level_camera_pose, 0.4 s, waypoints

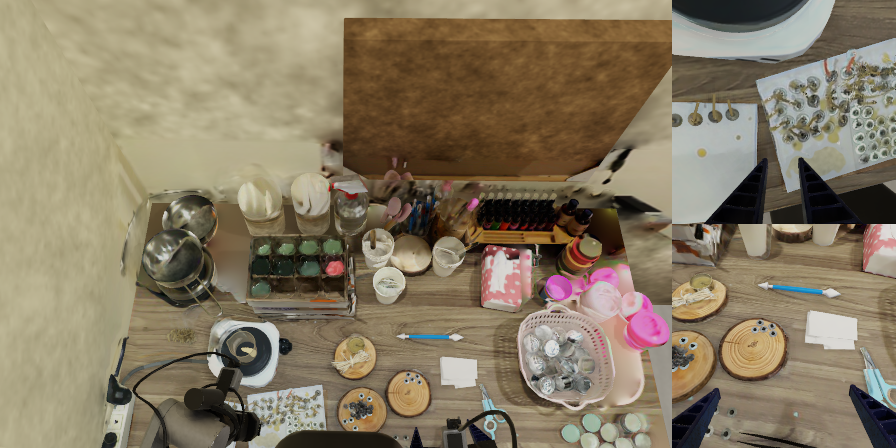R 204 1229 165, -9 60 79, 99 -4 14, 103. L -203 1290 182, 20 96 21, 98 -17 -14, 27. Camera 1336, -1 89 45, 100 1 0
R551807291491560579599496514103 L449822295520596521598483486027

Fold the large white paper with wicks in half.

L449830296520596521597483486025
